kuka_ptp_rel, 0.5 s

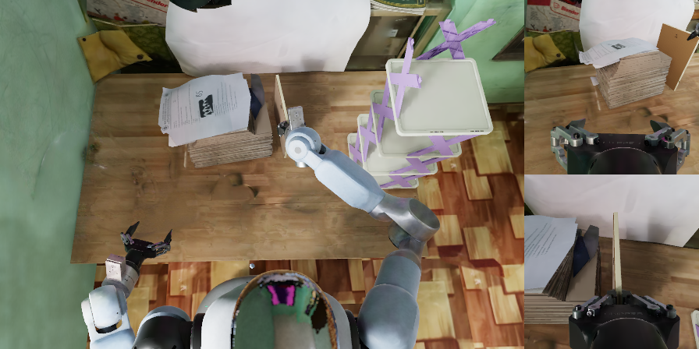R joints -7 62 -31 88 97 -41 60, 661 -82 315, 63 6 -77, 15 -99 4, 8. L joints 111 -78 -72 -135 -18 33 40, 301 336 340, 79 -21 -58, -25 -97 1, 103. Camera 63 30 1455, 34 -2 -94, -2 -100 1

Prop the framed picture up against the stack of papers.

R: PTP_REL {A1 4.24, A2 5.24, A3 -8.67, A4 -7.37, A5 -0.37, A6 4.95, A7 -2.11}
R: GRIP(0.0)
